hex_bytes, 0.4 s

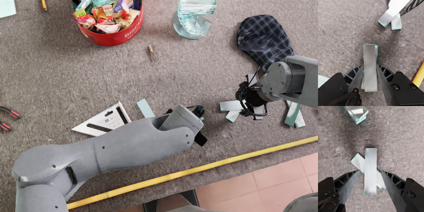R 265 925 228, -26 97 -3, -9 0 100, 51. L 90 917 148, 17 97 19, 76 0 -65, 31. Camera 945, 0 97 23, 100 0 0

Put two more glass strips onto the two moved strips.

8008008008008008005D67FE808807800800800FFF
